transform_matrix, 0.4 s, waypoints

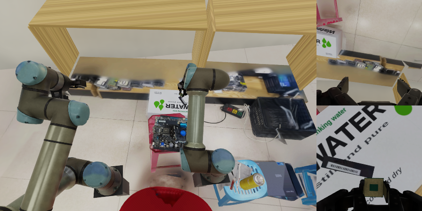R 699 -262 247, -13 19 -97, 82 57 0, 36. L 369 376 885, 49 2 -87, -2 100 1, 88. Camera -181 10 1551, 52 -3 -86, -10 -99 -2
right matrix: -0.552 0.824 -0.128 0.699 0.802 0.567 0.190 -0.262 0.229 0.002 -0.973 0.247; gripper: 0.036
left matrix: -0.874 -0.020 0.486 0.369 -0.012 1.000 0.018 0.376 -0.486 0.010 -0.874 0.885; gripper: 0.088

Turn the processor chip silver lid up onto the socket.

right matrix: -0.552 0.823 -0.132 0.699 0.802 0.568 0.187 -0.262 0.229 -0.003 -0.974 0.265; gripper: 0.000
